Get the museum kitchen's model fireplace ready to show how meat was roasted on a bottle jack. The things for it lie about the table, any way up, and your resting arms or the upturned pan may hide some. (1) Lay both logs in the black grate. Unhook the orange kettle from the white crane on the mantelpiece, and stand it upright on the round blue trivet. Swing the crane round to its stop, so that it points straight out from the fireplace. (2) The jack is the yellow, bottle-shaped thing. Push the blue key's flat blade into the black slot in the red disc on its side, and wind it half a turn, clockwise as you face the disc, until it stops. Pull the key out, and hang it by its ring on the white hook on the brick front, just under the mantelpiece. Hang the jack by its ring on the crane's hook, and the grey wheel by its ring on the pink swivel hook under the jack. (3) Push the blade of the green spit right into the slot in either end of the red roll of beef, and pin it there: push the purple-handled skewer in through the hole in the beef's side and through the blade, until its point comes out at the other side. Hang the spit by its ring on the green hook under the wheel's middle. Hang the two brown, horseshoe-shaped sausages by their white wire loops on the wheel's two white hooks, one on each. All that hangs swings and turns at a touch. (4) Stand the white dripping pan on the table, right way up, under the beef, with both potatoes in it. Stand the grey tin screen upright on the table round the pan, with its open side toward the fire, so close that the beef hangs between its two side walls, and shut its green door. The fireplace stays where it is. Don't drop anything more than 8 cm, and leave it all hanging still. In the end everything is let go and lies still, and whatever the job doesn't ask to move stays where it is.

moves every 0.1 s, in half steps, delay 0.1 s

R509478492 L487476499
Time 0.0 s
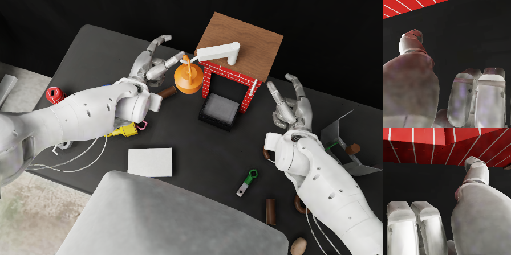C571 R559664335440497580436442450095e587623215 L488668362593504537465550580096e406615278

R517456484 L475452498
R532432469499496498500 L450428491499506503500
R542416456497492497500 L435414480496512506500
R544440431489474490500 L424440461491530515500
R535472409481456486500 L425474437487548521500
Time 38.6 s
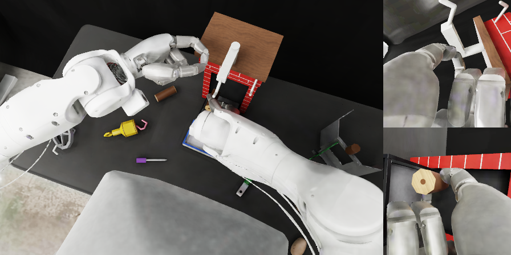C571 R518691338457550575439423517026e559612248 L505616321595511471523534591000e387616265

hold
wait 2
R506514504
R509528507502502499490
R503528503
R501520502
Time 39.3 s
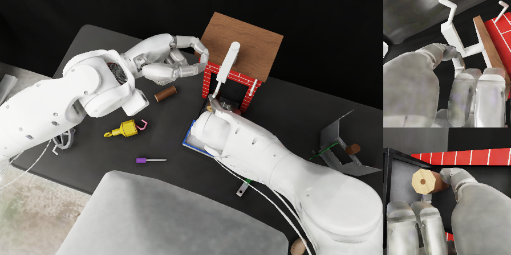C571 R519693338458550576439423517026e558613248 L505616321595511471523534591000e387616265

R501516502
R497516499e485496506
R497508499e488492507
hold
hold
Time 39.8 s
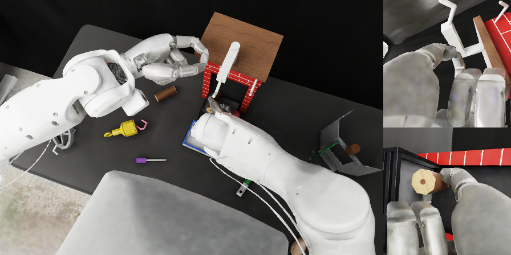C571 R520697339458550576439423517026e555614249 L505616321595511471523534591000e387616265

hold
R500502500500500500520
R500502500500500500520
R499500498500500500517
hold
hold
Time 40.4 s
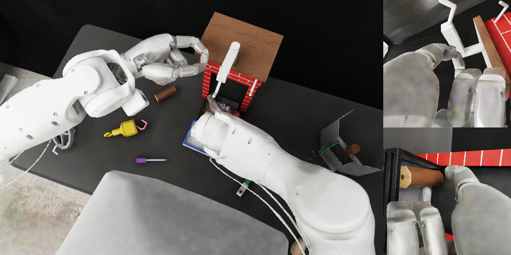C571 R519697339458550576439423517040e555614249 L505616321595511471523534591000e387616265

hold
hold
R508482488
R515462474
R518460477
R516468482
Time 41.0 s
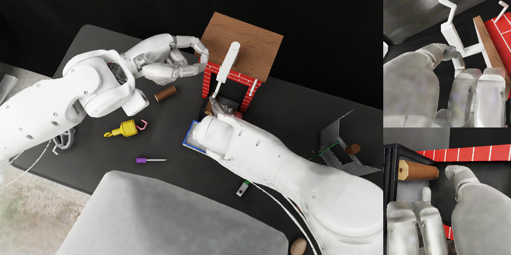C571 R521692335458550576439423517040e560611248 L505616321595511471523534591000e387616265

R509484490e512474503
R504496498e500486504
R498498501
hold
hold
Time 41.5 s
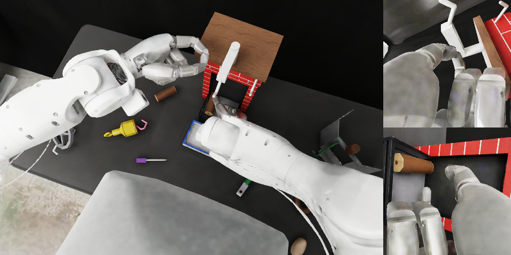C571 R523689333458550576439423517040e564607247 L505616321595511471523534591000e386615265

hold
L480516498501498506500
L457532497503498512500
L437564505508496523500
L426590510512494532500
L431604521511492536514
L436612529513492540507
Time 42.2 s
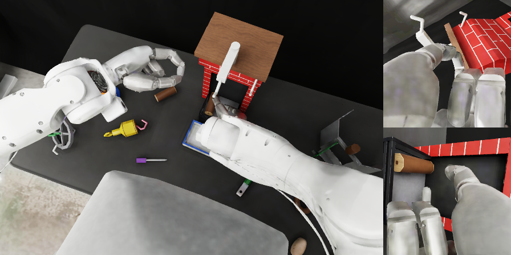C571 R523689333458550576439423517040e564608247 L491631322592532476513531594001e379611260

L449614537513492540518
L457616542513492540515
L469614544513492540524
L476614550513492540519
L484614553513492540515e545522533
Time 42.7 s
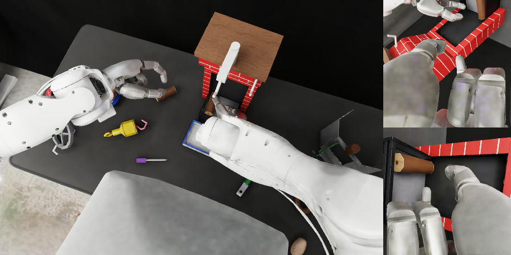C571 R523689333458550576439423517040e564608247 L478662333574567489495521598030e381613261

L488614553513492540508e553522536
L487608556515492539500
L489610550513492540500
L490594543511494535500
L492578536509494527500
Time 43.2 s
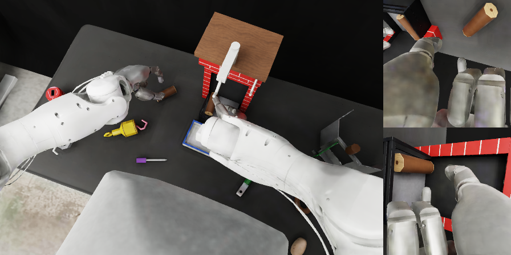C571 R523689333458550576439423517040e564608247 L473690346546589502483506598040e394620269

L493556525508496518500
L497536514506498513500
L499516509503498507500
L503504503
hold
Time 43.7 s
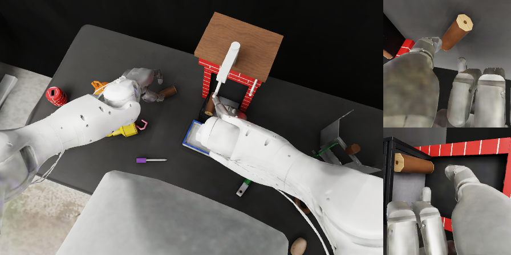C571 R523689333458550576439423517040e564608247 L471703352531595509480498598040e405624272

hold
hold
L505516502
L511532504500502500500
L515536500
L515534500
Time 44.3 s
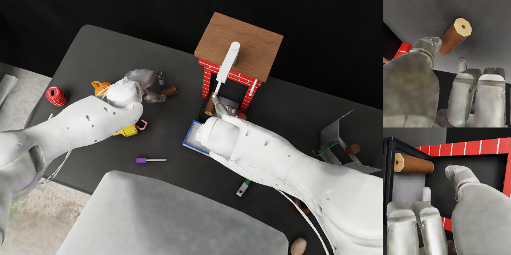C571 R523689333458550576439423517040e564608247 L472707353530595509480497598040e408626272

L513528501
L511522500
L506514499500502500486
L506510499500502500486
L503504501500500500467
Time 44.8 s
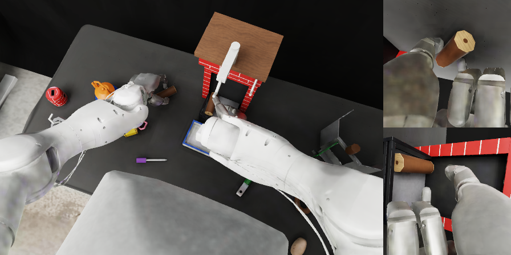C571 R523689333458550576439423517040e564608247 L475714353530595508481498598032e415629272

L502500499500500500473
L500500500500500500478
L500500500500500500478
L500500500500500500478
L500478500
L500458500
L494458502
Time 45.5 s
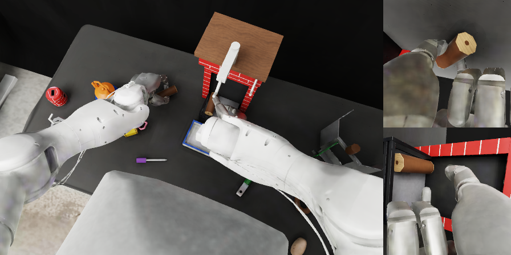C571 R523689333458550576439423517040e564608247 L476711353531595508481498598025e414628272

L496466502
L496482502
L498496501
hold
hold
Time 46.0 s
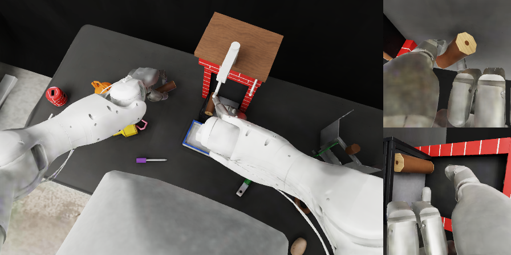C571 R523689333458550576439423517040e564608247 L475705353531595509481497598025e409625272

hold
R516486487502490499500 L514486481494498487490
R533474475504482500500 L530470463490496476490
R561458459509470501500 L555460446478490464490
R577448445513460501500 L580454433469484452490
R586440441515458500500e579410440 L598460434465476459490
R584438438513454501500e568414431 L607466439462470466490
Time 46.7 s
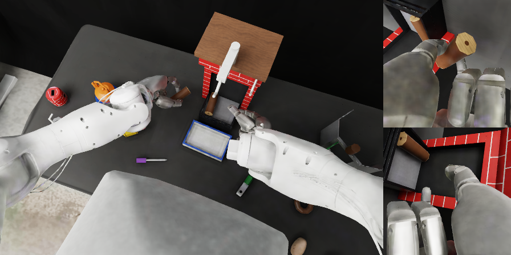C571 R535680323438544565437422494040e580594238 L490696340558581496474523594025e406626270

R589434438515454500500 L623476447465464478490
R588436436513456501500 L626490459466458493490e609388608
R586436437513454501500 L613488489477454503490e650368601
R583438436513454501500 L606494498482454510490e674392560
R582438438516456502500 L584500508491464510490e649432523
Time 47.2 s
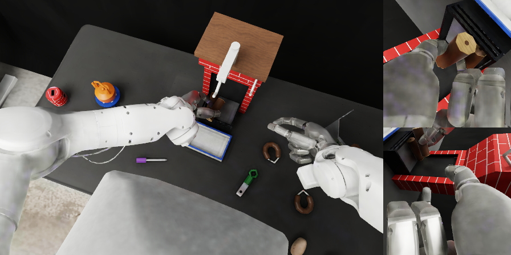C571 R554665307416538539447425460040e594577219 L516694328570571494455551573025e423616281

R579440440514456503500 L562500513499478509490e610468496
R567450449512464502500 L530500504500492504490
R556458458511470500500 L508498499
R539470470506478499500
R528478479504486500500e508510479 Le512482503
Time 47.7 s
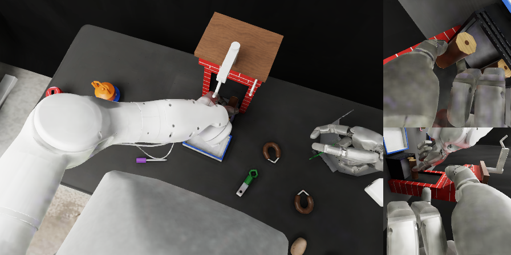C571 R574650291407535508469431435040e599573206 L528694329566575503439551561025e446607284

R513488490503494501500e506510484 Le514482503
R504498498 L506494504
L500502500
hold
hold
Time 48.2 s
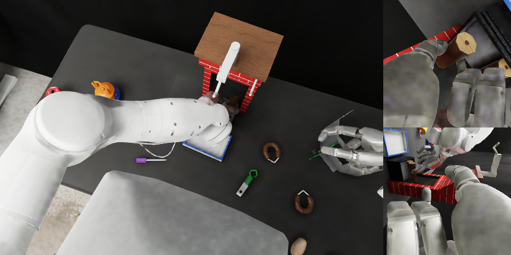C571 R577648289406534505472432432040e600574204 L529694329566575503439551561025e447605284

hold
hold
hold
hold
L502516504
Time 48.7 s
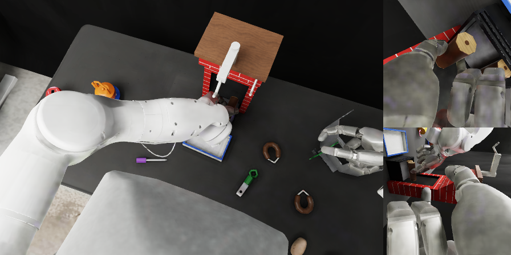C571 R577648289406534505472432432040e600574204 L528694329566575503439551561025e448605284

L503532507
L503530501
L502522499
L503516501e519500494
L502514499e518496497
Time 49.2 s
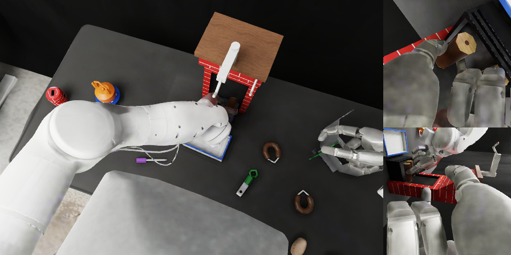C571 R576648289406534505472432432040e600574204 L529700330566575503438551560025e450609281

L503504501
hold
hold
hold
L501502497499500498521
L502500499499500498521
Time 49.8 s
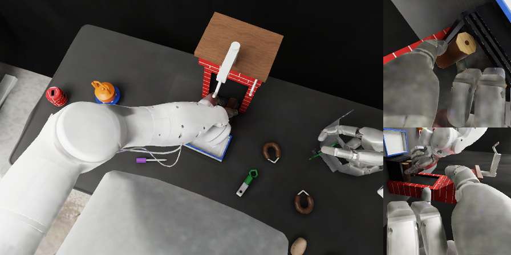C571 R576648289406534505472432432040e600574204 L529701330566575503439551561025e452609281

L500500500500500500516
hold
hold
hold
hold
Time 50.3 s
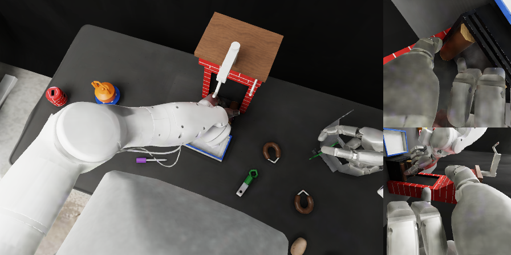C571 R576648289406534505472432432040e600574204 L529702330566575503439551561039e451608281

L489478500
L478458499
L475456507
L479464502
L488480503e495468509
L495494504e508480503
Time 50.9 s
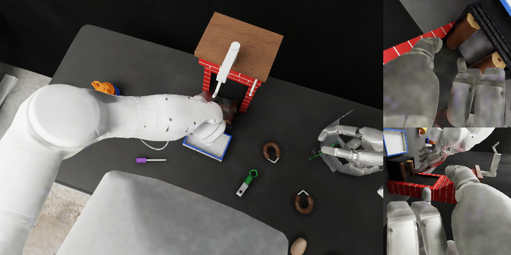C571 R576648289406534505472432432040e600574203 L524693330566575503439551560039e446601285

L503496501
hold
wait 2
R499514483501492487500
R500530465502482473500
R501548447505470461500
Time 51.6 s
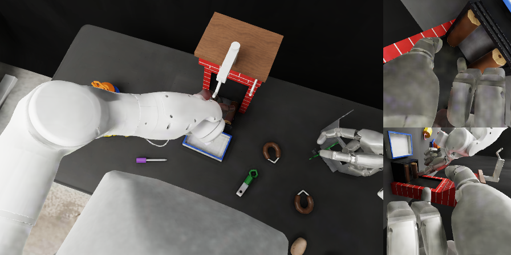C571 R576651287409541500470434431040e600573203 L524693330566575503439551561039e446599286

R500560435508458453500
R500562430513452453500
R500564428516448456500e506506478
R498564429517444462507e507512480
R500564430516442467507
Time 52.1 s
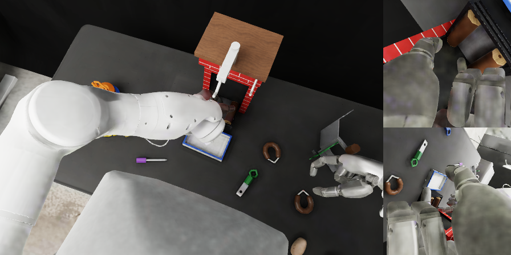C571 R574667268440575473481454413042e600572200 L524693330566575503439551561039e446599286

R498564429518438471508
R499562431518436475505
R499562431516434482500
R497562432516432487500
R497562432515432489500
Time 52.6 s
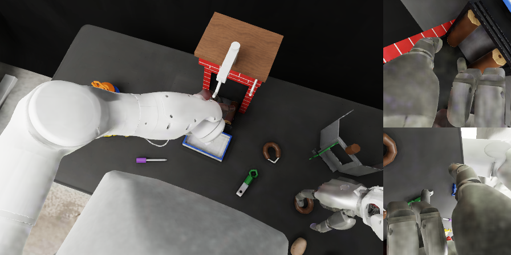C571 R573685247480591464528469409050e600573202 L524693330566575503439551561039e446599286

R498560434515432494500
R498550444512442497500
R498542451508450499500
R498530466504464500500e486508543
R499522477502476499500e484502544
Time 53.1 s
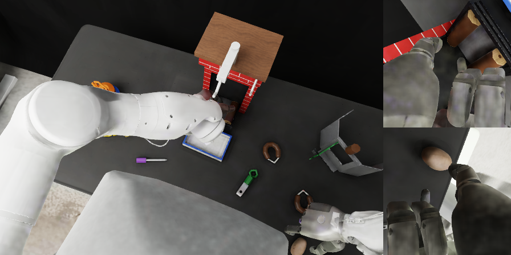C571 R574699231503595470571476434050e599578209 L524693330566575503439551561039e446599286

R501510491502488499500
hold
hold
hold
R500518496500498500500
R503534492501496502500
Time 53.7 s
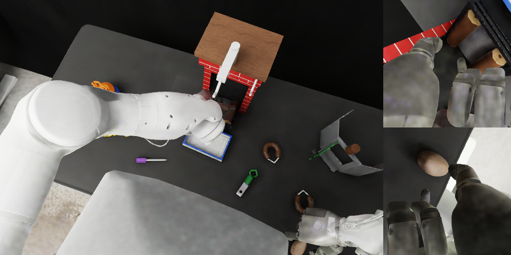C571 R574702228506596471576477439050e597579214 L524693330566575503439551561039e446599286

R502536488
R502536488e491528525
R501528491e489522524
R501522493
R500516496500500500487
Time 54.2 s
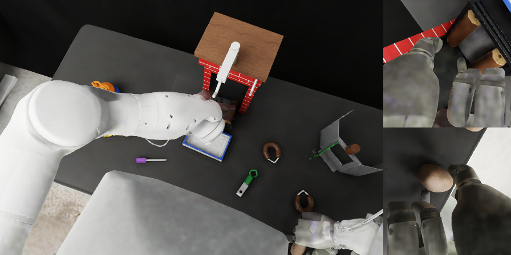C571 R575710226506596471577478440050e596585218 L524693330566575503439551561039e446599286

R501508497500498500487
R500504500500498500460
R500502500500500500464
R500500500500500500476
R500500500500500500476
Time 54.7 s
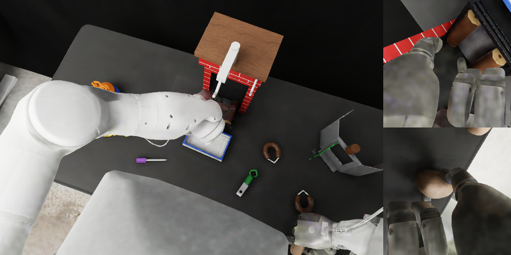C571 R575712226506596471577477441028e596586219 L524693330566575503439551561039e446599286

R500500500500500500476
R500478500
R500458500
R501458502
R501464502
R501482502
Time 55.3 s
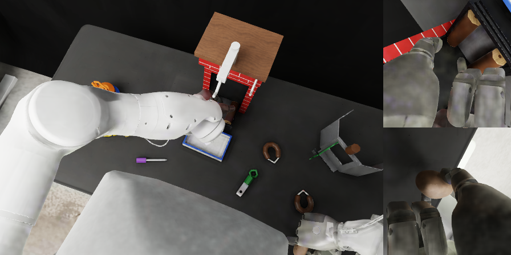C571 R575704225506596471577477441028e596581217 L524693330566575503439551561039e446599286

R500496500e495494509
Re494498511
hold
hold
hold
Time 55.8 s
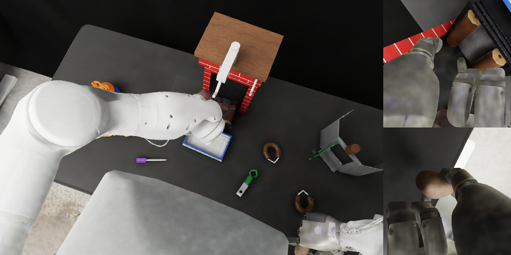C571 R575703225506596471577477441028e595578218 L524693330566575503439551561039e445598286

R483492516501504502490 L478488499498506496500
R465484535501506502490 L455476497499512492500
R444480561502510504490 L424456505499518487500
R427478579503514507490 L402446501497524484500e384438513
R422478586503516507490 L389438504497524482500e376436499
R421482589503518507490e472500542 L388436502497526482500
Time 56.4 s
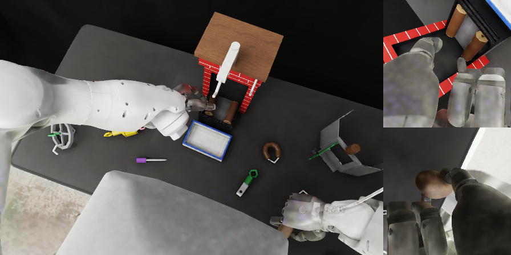C571 R561698240499596473572482433028e593577222 L507683329573567489456559568039e425589288

R420486593505520507490e471506545 L386436503498526481500
R423488594505520507490 L388436502498526479500
R424494596504520509490 L385436501496526480500
R424498598504520509490 L387436501497526482500
R427502599504520509490 L391438499498526481500
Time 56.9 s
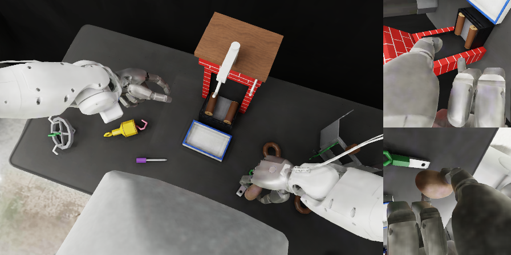C571 R541695264488597478560489421028e587580232 L480668328578554469484566573039e397579281

R428506601504520509490 L392440501498526481500
R432512599506522508490 L407450501497520484500
R435518597506522508490 L424456500496516486500
R449520583503518507490 L447470499499514492500
R458520568503516507490 L465482500500510496500
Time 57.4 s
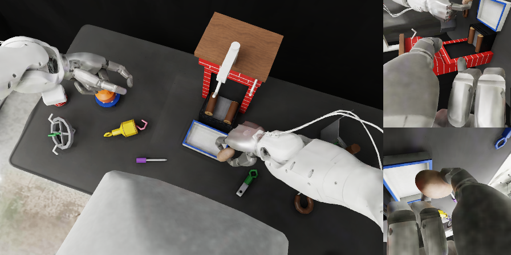C571 R522697294475596487541499409028e576592243 L454653328576540449513568572039e383577271

R473520549502512506490 L483492501
R485520530501508502490 L496498500
R493510514
R497502503
hold
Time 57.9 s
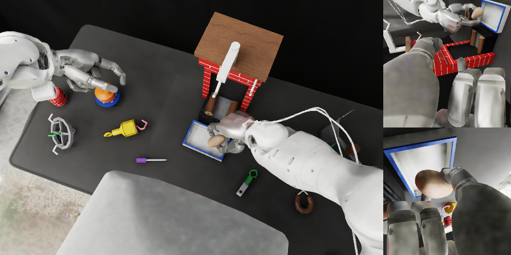C571 R516701304471595491534501406028e570600246 L451651328575538447516568571039e382576270

hold
R500516500500498504490
R499530498501498508490
R498530494501498506490
R497522499
R498516501
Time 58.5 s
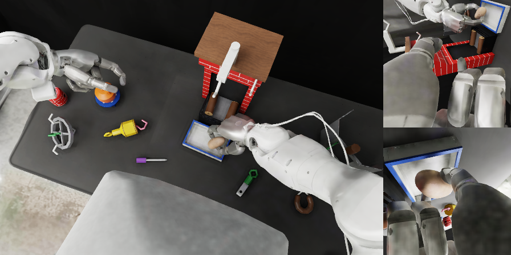C571 R517706304468594491535503406028e569605245 L451652328575538447516568571039e382576270

R497514499
R497508499
hold
hold
hold
